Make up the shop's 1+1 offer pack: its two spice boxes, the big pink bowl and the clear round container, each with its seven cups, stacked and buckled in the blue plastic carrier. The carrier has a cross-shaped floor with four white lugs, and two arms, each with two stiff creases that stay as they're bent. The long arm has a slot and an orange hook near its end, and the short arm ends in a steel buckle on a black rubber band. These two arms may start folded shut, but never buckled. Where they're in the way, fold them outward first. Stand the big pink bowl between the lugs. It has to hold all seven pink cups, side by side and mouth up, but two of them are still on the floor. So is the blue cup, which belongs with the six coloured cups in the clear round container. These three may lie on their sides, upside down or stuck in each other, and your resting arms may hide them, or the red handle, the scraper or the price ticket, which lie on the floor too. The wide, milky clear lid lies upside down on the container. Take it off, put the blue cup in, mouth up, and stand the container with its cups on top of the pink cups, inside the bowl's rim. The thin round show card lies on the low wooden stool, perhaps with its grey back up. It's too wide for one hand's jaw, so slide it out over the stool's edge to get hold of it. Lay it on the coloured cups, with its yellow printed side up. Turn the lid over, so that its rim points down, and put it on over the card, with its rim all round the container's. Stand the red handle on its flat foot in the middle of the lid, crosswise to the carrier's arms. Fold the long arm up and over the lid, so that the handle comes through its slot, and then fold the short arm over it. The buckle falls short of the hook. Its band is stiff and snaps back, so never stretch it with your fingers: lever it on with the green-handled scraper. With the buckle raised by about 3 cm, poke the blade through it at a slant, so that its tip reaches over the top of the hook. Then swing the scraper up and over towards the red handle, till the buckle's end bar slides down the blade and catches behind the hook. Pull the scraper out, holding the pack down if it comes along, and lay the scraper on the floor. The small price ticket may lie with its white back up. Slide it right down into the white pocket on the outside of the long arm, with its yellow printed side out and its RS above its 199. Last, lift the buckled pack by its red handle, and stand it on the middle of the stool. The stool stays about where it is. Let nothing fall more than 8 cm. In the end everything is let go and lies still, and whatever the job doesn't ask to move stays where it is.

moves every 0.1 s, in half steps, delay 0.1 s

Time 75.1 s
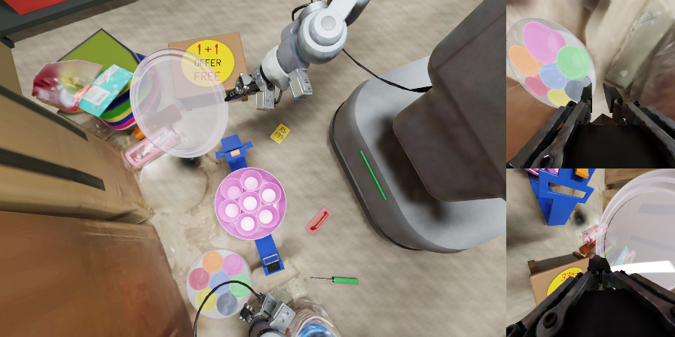C579 R482659330428569491439431461001e586590411 L496715180479598501578518440021e585590166

R613518514525458516499
R600536515528456517499
R586550511528454517499e553438500
R569574512528454517499e547478490
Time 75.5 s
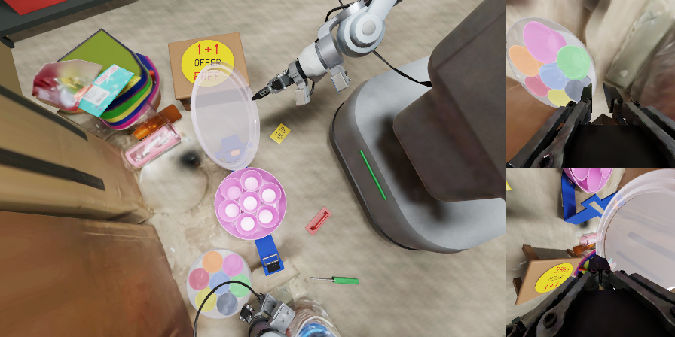C579 R500661331422559478468433433001e601573415 L496715180478598501578518440021e585590166

R551584517529458518499
R536592514530456520499
R527594508527454519499e495538491
R523594508528456521499e505548484
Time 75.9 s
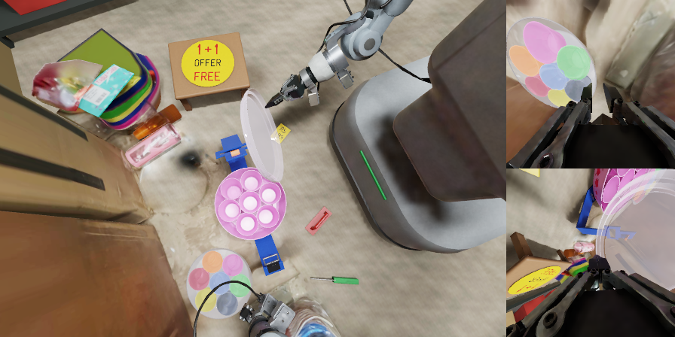C579 R509676332423552463505447416001e603573414 L496715180478598501578518440021e585590166

R521594513526458522499
R517576509520466516499
R512558509515476510499e506534485
R508528502507488505499e516520487
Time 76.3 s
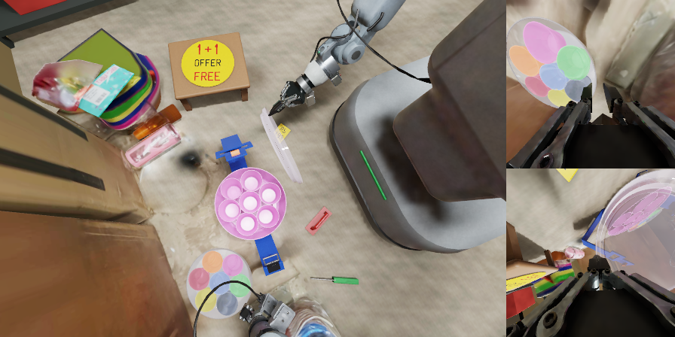C579 R513692333428548450536464414001e602581412 L496715180478598501578518440021e585590166

R502512508
hold
hold
hold
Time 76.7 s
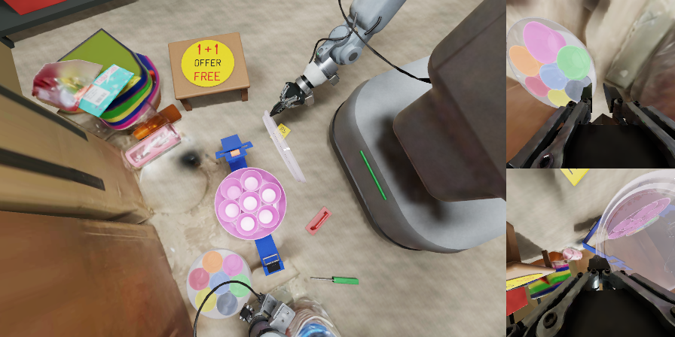C579 R513694333429549449539467414001e603583410 L496715180478598501578518440021e585590166

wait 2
L492520502
L487536501
L493530499
L498526492
L497524495
